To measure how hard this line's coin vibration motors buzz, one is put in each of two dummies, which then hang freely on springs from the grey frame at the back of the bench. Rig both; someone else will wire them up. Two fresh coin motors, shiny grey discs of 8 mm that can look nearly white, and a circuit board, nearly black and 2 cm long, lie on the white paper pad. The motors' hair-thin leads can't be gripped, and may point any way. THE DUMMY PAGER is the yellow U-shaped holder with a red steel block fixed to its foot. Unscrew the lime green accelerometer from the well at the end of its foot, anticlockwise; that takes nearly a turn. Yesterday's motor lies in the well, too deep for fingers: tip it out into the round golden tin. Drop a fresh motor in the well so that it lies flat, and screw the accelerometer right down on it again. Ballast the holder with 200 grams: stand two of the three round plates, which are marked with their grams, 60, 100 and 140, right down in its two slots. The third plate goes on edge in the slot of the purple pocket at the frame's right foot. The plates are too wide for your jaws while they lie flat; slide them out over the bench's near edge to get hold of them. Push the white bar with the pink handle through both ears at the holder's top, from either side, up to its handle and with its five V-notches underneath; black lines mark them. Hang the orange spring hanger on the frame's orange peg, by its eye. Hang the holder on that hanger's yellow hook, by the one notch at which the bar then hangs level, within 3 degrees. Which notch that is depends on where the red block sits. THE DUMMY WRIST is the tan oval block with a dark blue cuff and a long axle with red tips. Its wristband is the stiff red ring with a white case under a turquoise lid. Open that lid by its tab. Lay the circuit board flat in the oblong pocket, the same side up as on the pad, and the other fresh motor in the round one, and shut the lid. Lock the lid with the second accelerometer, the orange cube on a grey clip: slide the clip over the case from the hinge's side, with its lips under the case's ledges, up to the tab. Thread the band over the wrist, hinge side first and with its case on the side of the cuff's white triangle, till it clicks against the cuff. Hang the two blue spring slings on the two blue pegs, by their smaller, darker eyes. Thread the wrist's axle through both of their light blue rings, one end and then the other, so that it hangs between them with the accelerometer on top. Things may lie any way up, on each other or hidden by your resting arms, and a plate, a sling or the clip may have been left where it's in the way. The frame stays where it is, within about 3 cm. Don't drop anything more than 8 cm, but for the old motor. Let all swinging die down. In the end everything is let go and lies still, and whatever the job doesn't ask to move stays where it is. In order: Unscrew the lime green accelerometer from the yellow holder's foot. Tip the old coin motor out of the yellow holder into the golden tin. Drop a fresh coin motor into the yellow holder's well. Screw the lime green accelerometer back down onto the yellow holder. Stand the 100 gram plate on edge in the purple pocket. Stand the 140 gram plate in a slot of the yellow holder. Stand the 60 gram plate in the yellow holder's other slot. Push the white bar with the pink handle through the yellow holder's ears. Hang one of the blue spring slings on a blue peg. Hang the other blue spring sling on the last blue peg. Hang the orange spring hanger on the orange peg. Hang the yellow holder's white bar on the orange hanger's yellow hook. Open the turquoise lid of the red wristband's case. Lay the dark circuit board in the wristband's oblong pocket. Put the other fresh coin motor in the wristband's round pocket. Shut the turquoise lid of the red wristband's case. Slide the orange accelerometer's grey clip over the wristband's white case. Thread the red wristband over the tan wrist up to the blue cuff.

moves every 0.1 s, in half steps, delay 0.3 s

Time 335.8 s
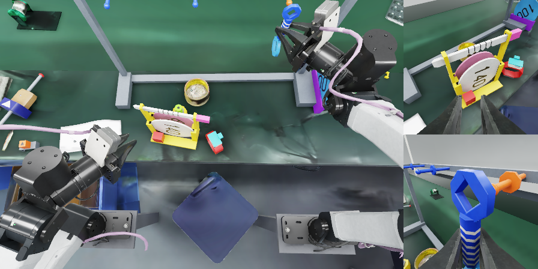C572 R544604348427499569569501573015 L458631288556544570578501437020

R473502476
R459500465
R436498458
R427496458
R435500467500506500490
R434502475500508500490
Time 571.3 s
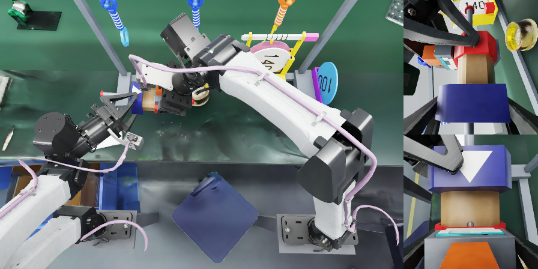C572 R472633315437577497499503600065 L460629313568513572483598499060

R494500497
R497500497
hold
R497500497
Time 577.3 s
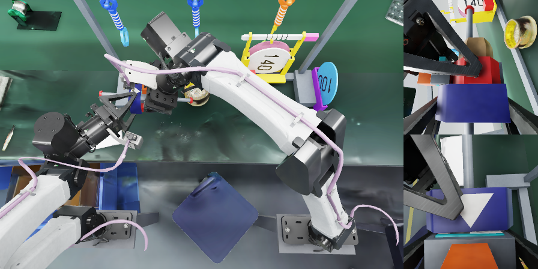C572 R464632316437578498500502600065 L459630313567514573482598498060

R497496497501496501500 L504498498
R496496499501494501500 L504498498
R494496497501492501500 L504498498
R494494497501492501500 L504498498
R494496497501490501500 L503500497
R496498496499492501500 L503500497
R496500496499494501500 L503502497
R496500496499494501500 L503502497
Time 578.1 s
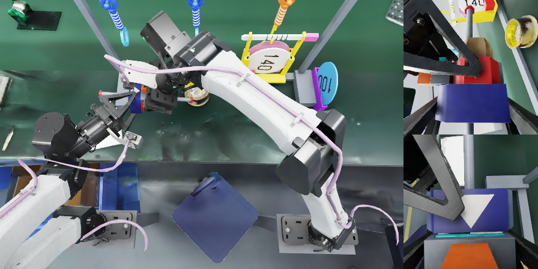C572 R463631316437578498498501600065 L459629313567513573482598499060

R496500496499494501500 L503502497
R496500496499494501500 L503502497
R496500496499494501500 L503502497
R496500496 L503502497
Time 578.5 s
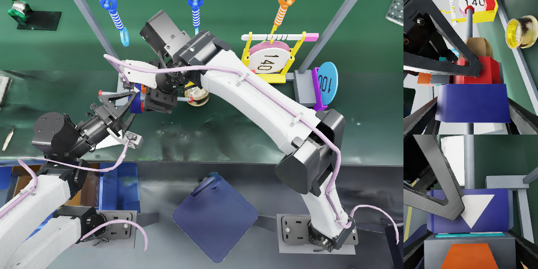C572 R463631316438578498498501600065 L459629313567513573483598499060

R496500496 L503502497
R498500496 L503502497
R498500496 L503502497
R497500494 L503502497
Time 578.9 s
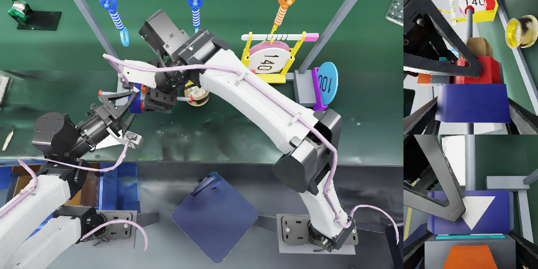C572 R463631316438578498497500600065 L459629313567513573483598499060

R498500496 L503502497
R498500496 L503502497
R498500496499498501517 L503502497
R498500496499498501517 L503502497
R500502503500502500510
R501500511
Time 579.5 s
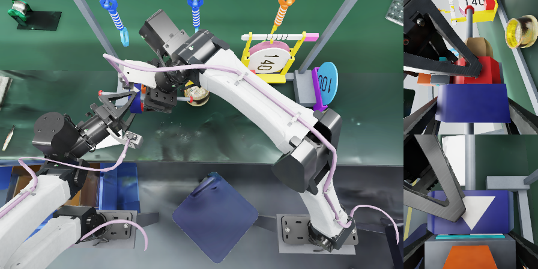C572 R463631315437578496496501600068 L459629313567513573483598498060

R501500511
R502500510
R502500510
R502500510
R502500510
R502500510
R502500510
R502498510 L503498497
R502498507 L503498497
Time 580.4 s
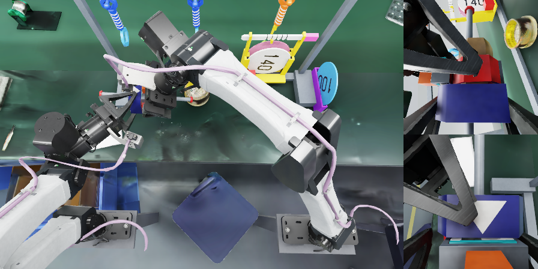C572 R463631314437577494494503600081 L459630313567514573482598498060

R503498506 L503498497
R503498506 L503498497
R503498506 L503498497
R503498506 L503496497
